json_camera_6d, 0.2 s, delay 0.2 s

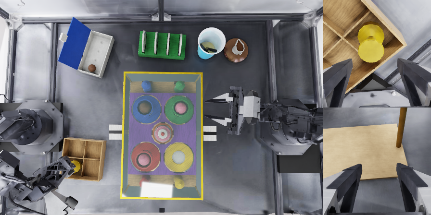R 155 4 737, -93 -5 37, 9 -99 9, 40. L -327 220 735, 1 10 99, -75 66 -6, 52. Camera 865, -1 -9 -100
{"right": {"position": [0.155, 0.004, 0.737], "rotation": [-0.360, -0.116, -0.926, 0.093, -0.992, 0.088], "gripper": 0.040}, "left": {"position": [-0.327, 0.220, 0.735], "rotation": [0.665, 0.742, -0.081, -0.747, 0.662, -0.060], "gripper": 0.052}}

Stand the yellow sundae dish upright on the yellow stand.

{"right": {"position": [0.155, 0.004, 0.737], "rotation": [-0.361, -0.116, -0.925, 0.093, -0.992, 0.088], "gripper": 0.040}, "left": {"position": [-0.324, 0.219, 0.775], "rotation": [0.670, 0.739, -0.071, -0.742, 0.667, -0.061], "gripper": 0.052}}
